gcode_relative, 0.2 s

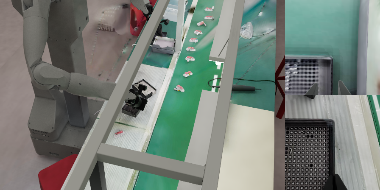R 568 -309 94, 12 55 -82, 98 -20 0, 3. L 515 465 48, 46 -1 -89, 2 -100 3, 21. Base. Head 0 58. Camera 925 -1665 1517, -18 70 -69, 97 25 0

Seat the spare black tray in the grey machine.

T1 G91 G1 X0.0 Y0.0 Z0.0 A0.0 B0.0 C0.0 S0.0
T2 G91 G1 X-3.8 Y-6.6 Z7.2 A-0.1 B-3.6 C-0.6 S21.8
